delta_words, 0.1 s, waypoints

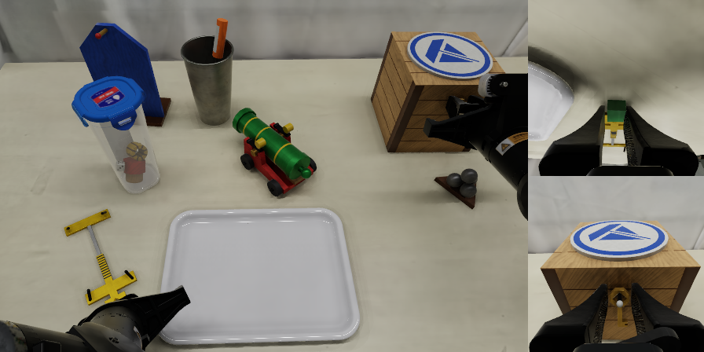R 308 356 428, -2 27 96, 100 0 2, 23. L -170 467 143, -27 84 46, -85 1 -52, 16. Camera 484, 1 78 63, 100 -2 0

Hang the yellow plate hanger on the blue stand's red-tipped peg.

R left 1 near 4 tipaway 0 open 10 L left 5 up 45 near 4 tipnear 1 ccw 1 close 16
